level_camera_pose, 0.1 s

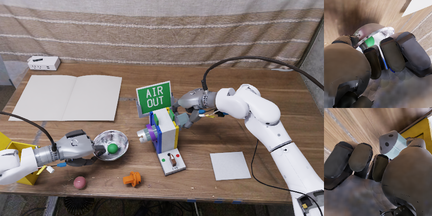R 87 698 556, -24 97 -9, 34 0 -94, 46, tips -17 -140 238, -16 -193 238, 4 -138 136, 28 -137 128, 36 -151 114. L -216 761 435, 25 92 29, 60 -38 70, 0, tips -47 162 214, -46 168 215, -24 140 124, -1 144 121, 16 150 113. Camera 824, 1 75 66, 100 -1 0
R522675389476597491534500406046t500500500i500500500m500500500r500500500l500500500 L446690359525592529560462570000t500500500i500500500m500500500r500500500l500500500

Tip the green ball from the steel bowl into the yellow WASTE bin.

R522675389476597491534500406000t500501500 L440688356520593532548462579000
